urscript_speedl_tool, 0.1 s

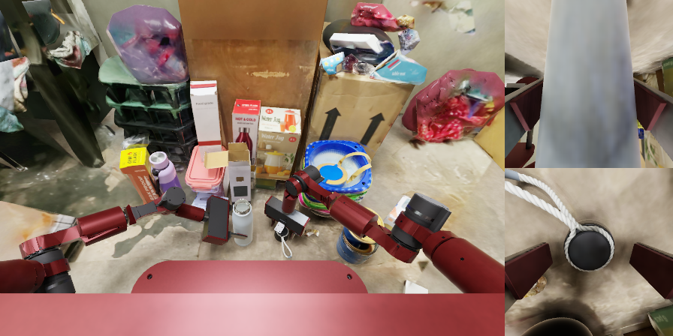R 126 885 433, -1 100 0, -81 -1 58, 86. L -30 823 412, 84 55 2, -2 -1 100, 73. Base. Camera 928, 0 76 65, 100 -1 0

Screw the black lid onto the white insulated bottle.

speedl(in_tool([0.014, -0.021, 0.094, 0.10, 0.01, -0.11]), a=5) # right
rq_move(21) # right
speedl(in_tool([0.000, 0.000, 0.000, 0.00, 0.00, 0.00]), a=5) # left
rq_move(167) # left
set_base([0.000, 0.000, 0.00])
